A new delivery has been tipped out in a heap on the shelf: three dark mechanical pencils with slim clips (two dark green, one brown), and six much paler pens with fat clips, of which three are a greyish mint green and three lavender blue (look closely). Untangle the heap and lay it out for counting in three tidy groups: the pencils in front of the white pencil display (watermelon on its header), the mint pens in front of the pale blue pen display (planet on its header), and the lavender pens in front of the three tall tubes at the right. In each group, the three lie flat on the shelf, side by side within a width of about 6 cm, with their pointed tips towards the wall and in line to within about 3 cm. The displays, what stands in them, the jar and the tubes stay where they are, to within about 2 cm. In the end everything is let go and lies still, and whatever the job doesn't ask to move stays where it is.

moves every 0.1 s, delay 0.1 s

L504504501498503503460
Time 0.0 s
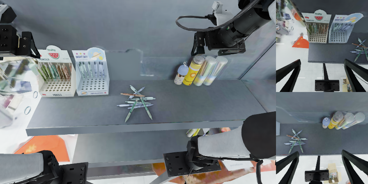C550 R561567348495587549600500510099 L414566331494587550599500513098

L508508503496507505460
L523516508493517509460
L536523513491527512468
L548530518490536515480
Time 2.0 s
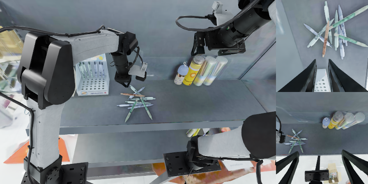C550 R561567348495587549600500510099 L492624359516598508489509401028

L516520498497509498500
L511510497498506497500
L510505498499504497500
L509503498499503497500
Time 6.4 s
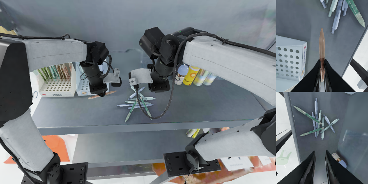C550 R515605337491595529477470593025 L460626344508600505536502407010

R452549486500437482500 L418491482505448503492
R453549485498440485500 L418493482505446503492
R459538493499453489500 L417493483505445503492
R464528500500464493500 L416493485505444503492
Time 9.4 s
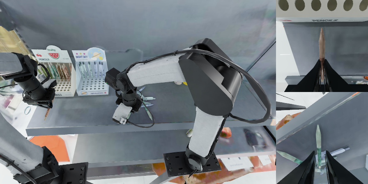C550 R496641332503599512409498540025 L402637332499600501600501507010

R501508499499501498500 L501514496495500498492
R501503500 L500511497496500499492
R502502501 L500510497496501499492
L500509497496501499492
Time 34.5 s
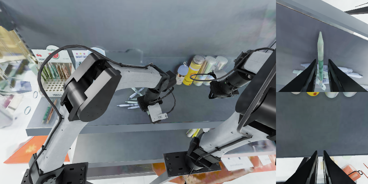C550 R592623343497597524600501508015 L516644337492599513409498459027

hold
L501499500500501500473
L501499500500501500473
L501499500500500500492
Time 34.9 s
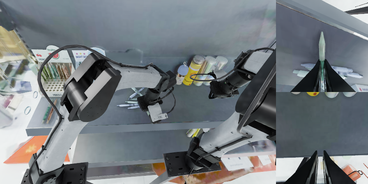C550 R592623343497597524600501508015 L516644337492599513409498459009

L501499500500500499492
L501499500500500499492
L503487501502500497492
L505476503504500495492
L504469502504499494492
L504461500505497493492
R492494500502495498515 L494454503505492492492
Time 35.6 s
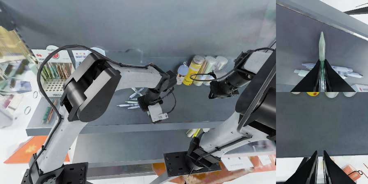C550 R592623343497597524600501508015 L517642337493599513409499459010

R484487499503490496515 L484452505506487491492
R464488499502482495507 L463459503504476491492
R447495499500475495500 L445468501502467491492
R432504496497469495500 L428477502501456491492
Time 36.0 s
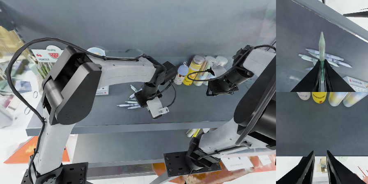C550 R586617345499596529598495519029 L512631336499599517415508447010

R426508493495466495500 L421482501501449490492
R424509492495464494500 L418485499500444490492
R426510493496463493500 L418488498501441489492
R426511498496464493500 L419491497501439488492
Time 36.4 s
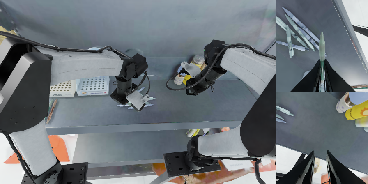C550 R560616345493596526582491556029 L486627337497599516453513413010

R425512504497464493500 L419493496502437488492
R425514505497466494500 L420495496502435489492
R425511506499466495500 L421497495502434489492
R424510504500467495500 L421499494502432488492
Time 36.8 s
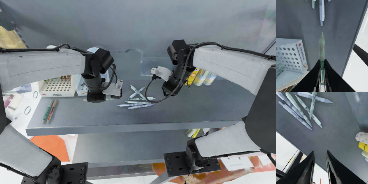C550 R534619344490598519551489585029 L459625336496599516518516403010

R423511503501468496500 L421500493503431488492
R422511503501470497500 L422499493504431489492
R422511502501471497500 L423499493504432489492
R425512499499473498500 L426500498503435490492
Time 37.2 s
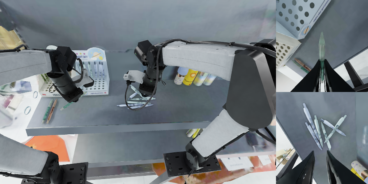C550 R508621344486598515517488598029 L431626336495599515580513441010

R428515496497475499500 L429503503503439490492
R445521497496481499500 L446509506501452492492
R458525497496486498500 L460513507500464494492
R482531494495493495500 L485517499497481496492
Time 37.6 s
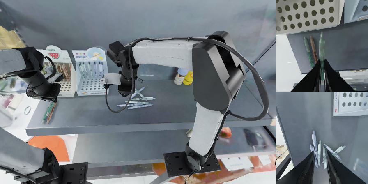C550 R486624345484598512493487599029 L409629335495599512600505497010

R498535491494498493500 L500520493495493497492
R502527492496500494500 L503513493496498498492
R502521493497500495500 L501509493497498499492
R502518493497500496500 L501506493
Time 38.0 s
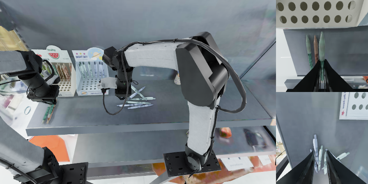C550 R484629345488599508490490599029 L407633335497600508600502506010

R501518493497499497500 L501504493
R501518493497499497500 L501504493
R501518492497499497500 L501504493
R502515492497500497500 L501503494
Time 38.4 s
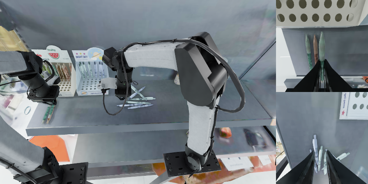C550 R484630345488599508489491599029 L407634335498600507600502507010

R501509495 L500502497
R500503499
hold
hold
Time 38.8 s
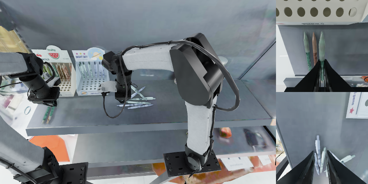C550 R485633343490599506489493599029 L408635334498600506600502508010

hold
R500505500499500499500 L499502500500500500492
R500509500 L499505500499500499492
R500518499497500497500 L499511499497500499492
R501523498496500496500 L500517499495501498492
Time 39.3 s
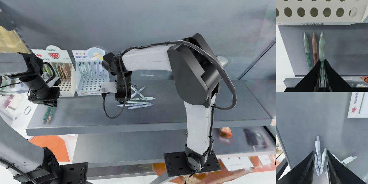C550 R485635343491599505489494599029 L408635334498600506600502508010

R501524497496500495500 L500519498494501498492
R501521498497500496500 L500517498495501498492
R500512499 L500512500497500499492
R500507500499500499500 L500509500
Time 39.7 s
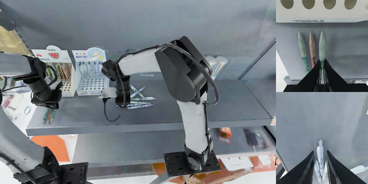C550 R486643342497600500489499599029 L408640333500600501600500508010

R500503500 L500506499
L499504499
L499504498
L500504499
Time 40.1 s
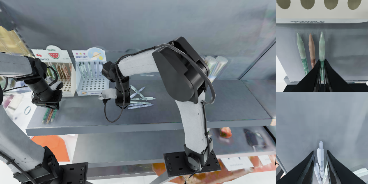C550 R486645342498600500489500599029 L408641334500600501600500508010

L500504499
L500503499
hold
hold
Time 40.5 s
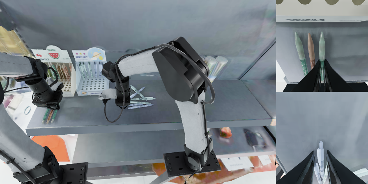C550 R486645342498600500489500599029 L408642333500600500600500508010

hold
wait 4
R499499500500499500471 L500499500500500500514
R499499500500499500471 L500499500500500500506
R499499500500500500488
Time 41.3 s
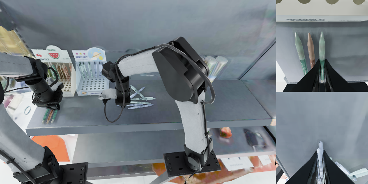C550 R486645342498600500489500599013 L408642333500600499600500508015

R499499500500500500488
R499499500500500500488
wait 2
R497488503502500503490 L499490502503500501500
R495478505504500505490 L498481504506500502500
R496471504505500506490 L499472504508500503500
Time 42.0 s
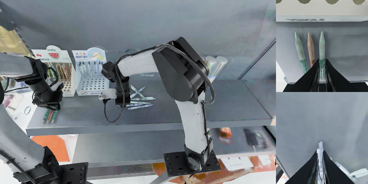C550 R486645342498600500489500599013 L408642333500600500600500508015

R497465504505500507490 L499463504511501504500
R505458506507499507490 L499459503512500504500
R514456508507497507490 L499458501512500504500
R530461507508494505490 L500472500508500503500
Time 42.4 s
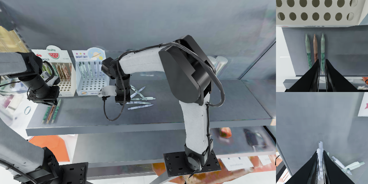C550 R485638343494600504488496599013 L408632335497599510600503508015

R547469505508492502490 L500485500504500501500
R564480500507489499490 L500494499
R574486498507486496490 L500496499
R579491499508486495490 L501496500
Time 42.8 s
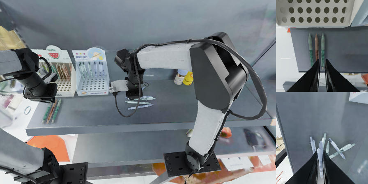C550 R499630343491599508482491598013 L408628334495599513600504508015

R578493501509485495490 L500495500
R578497500509486495490 L500495500
R578499498508487494490 L500495500
R571502497506488495490 L500495501
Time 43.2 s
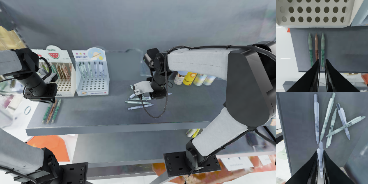C550 R525629345494599514474485595013 L408628334495599513600504508015

R562504496504489497490 L500495501
R546516495499490498490 L500496502
R532526492494491499490 L500496502
R515526492493493498490 L500497501
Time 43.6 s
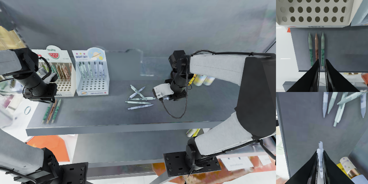C550 R544631346497599516468484593013 L408628334495599513600504508015

R506524491493496497490 L500498501
R503514493496498498490
R504508493
R504505493
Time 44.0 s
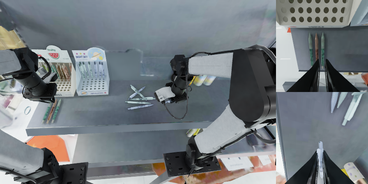C550 R547637345498599510464490593013 L408627334495599513600504508015

R504504494
R504504494
R504504494
R503504494
R502502497
hold
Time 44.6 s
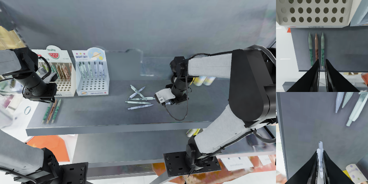C550 R547638344498600508464492593013 L408627334495599513600503508015

hold
hold
hold
hold
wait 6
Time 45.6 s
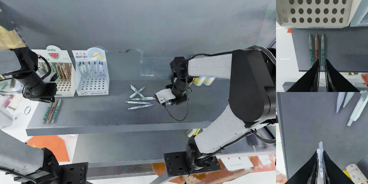C550 R547638344499600509464492593013 L408627334495599514600504508015

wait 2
R500503499
R500506499498500500490
R501512497495500499490
R501517497493500499490
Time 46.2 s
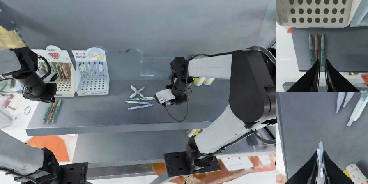C550 R547638344499600509464491593013 L408627334495599514600504508015

R501521496492500499490
R500519496493500499490
R500514497495500499490
R501512497495500499490
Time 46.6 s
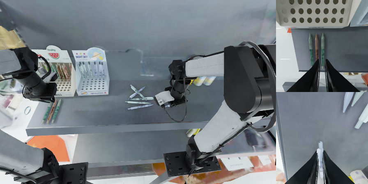C550 R547643343499600504464496593013 L408627334495599514600504508015

R501510497496500499490
R501508497496500499490
R500507498497500500490
R500507498497500500490
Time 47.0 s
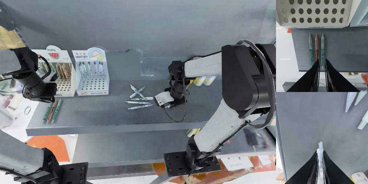C550 R548644343500600503464497593013 L408627334495599514600504508015

R500507498497500500490
R500507497497500500490
R500505498
R500502500
hold
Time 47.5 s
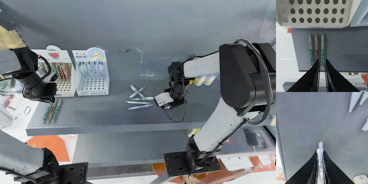C550 R548645342500600501464499593013 L408627334495599514600504508015

hold
hold
hold
R499499501500500500514
R499499501500500500506
